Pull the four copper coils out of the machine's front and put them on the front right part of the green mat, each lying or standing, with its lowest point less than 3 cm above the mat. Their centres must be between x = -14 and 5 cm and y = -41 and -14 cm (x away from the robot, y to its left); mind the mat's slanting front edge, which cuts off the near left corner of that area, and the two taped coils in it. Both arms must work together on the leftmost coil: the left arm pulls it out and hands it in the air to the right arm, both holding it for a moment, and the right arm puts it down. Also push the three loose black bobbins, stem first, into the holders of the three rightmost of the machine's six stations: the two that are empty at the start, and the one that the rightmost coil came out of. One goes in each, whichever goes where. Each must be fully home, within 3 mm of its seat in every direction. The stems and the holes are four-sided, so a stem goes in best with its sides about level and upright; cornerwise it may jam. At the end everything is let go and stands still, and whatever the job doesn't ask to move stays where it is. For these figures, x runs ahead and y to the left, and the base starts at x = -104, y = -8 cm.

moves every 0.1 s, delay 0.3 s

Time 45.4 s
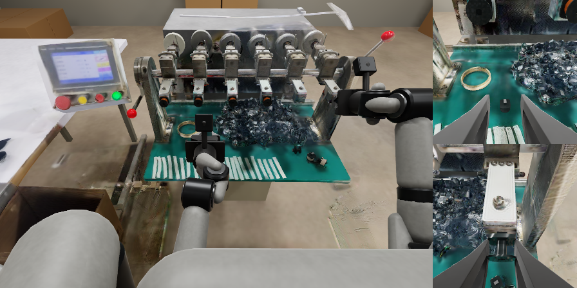C545 R590597384499554584600500501024e586600271 L492613367500522598600500500031e478616238

R498498503
R498498502
R498498502
R498499502
R498499502
R498498501
R499498501
R499498501
R499498501
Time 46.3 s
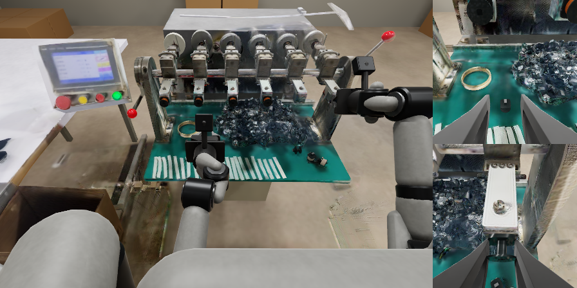C545 R590597385499554584600500501024e586600271 L492613367500522598600500500031e478616238

R499498501
hold
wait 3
R501500500500501500519
R501500500500501500519
R500503498499500500512
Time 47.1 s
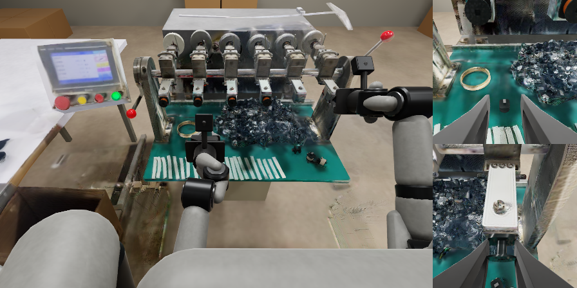C545 R589597386499554584600500501024e586600272 L492613367500522598600500500031e478616238

R501509496
R501507497
R500506498
R499504498
R499502499
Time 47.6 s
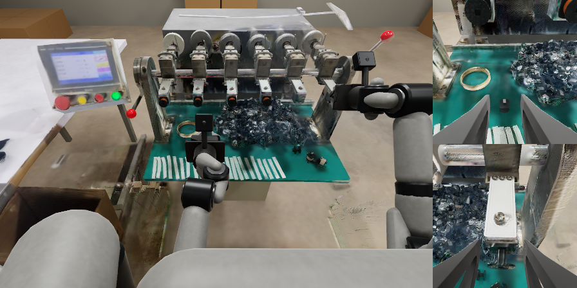C545 R589594387499552586600500501041e586599272 L492613367500522598600500500031e478616238

hold
hold
hold
R500500494
R500500487
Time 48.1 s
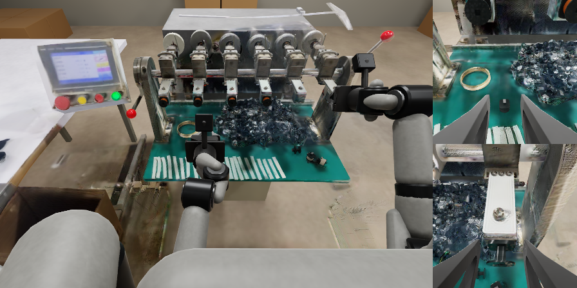C545 R589595386499552585600500501041e585600271 L492613367500522598600500500031e478616238

R498503478
R497507474498500500500
R493522479495500500500
R493532486493502500500
R493523492495502500500
R494523493495502501500
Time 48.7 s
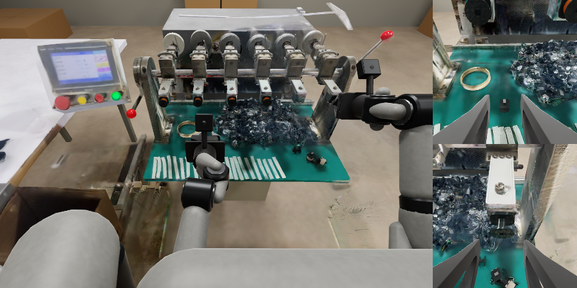C545 R589597378500553585600500500041e585603267 L492613367500522598600500500031e478616238

R494530493493503500500
R491536492492503500500
R492542490491504501500e480510495
R494539491492504500500e479510496
R488539492492502502500
